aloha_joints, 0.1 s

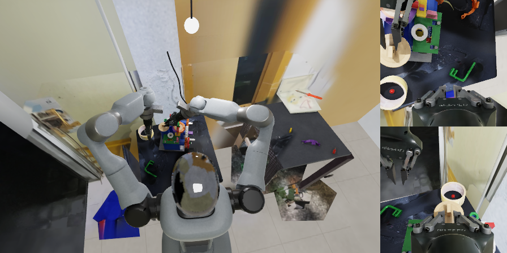R joints -139 -72 90 81 90 -20 -29, 545 140 175, 10 71 -70, 99 -15 -1, 17. L joints 111 68 -54 -85 -59 23 79, 437 229 196, -26 9 -96, -96 2 26, 16. Camera -173 16 1247, 54 -3 -84, -8 -100 -2
[1.940, 1.192, -0.949, -1.479, -1.034, 0.405, 1.385, 0.16, -2.432, -1.256, 1.574, 1.408, 1.574, -0.346, -0.503, 0.17]

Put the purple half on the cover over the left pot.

[1.940, 1.192, -0.949, -1.479, -1.034, 0.405, 1.385, 0.17, -2.382, -1.200, 1.575, 1.446, 1.571, -0.361, -0.539, 0.17]
